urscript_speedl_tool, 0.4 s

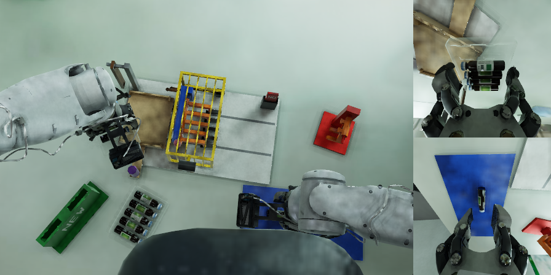R 174 968 64, -10 99 1, 9 0 100, 39. L -223 981 265, 0 100 0, -92 0 -40, 95. Camera 1028, 0 97 24, 100 0 0

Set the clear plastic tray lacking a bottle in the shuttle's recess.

speedl(in_tool([0.000, 0.000, 0.000, 0.00, 0.00, 0.00]), a=5) # right
rq_move(171) # right
speedl(in_tool([0.001, -0.166, -0.006, 0.00, 0.00, 1.29]), a=5) # left
rq_move(90) # left
